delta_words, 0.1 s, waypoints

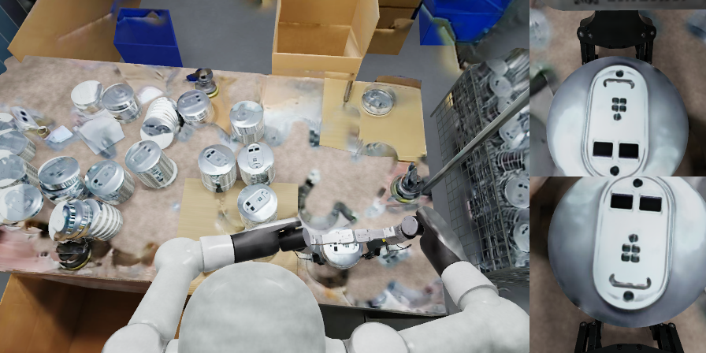R 339 1201 265, -45 89 -5, -10 0 99, 51. L 189 1202 250, 45 89 5, 11 0 -99, 56. Camera 1214, -1 91 41, 100 1 0

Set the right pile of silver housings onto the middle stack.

R left 13 up 9 ccw 1 tipleft 1 close 1 L right 6 up 12 near 3 tipright 1 close 6
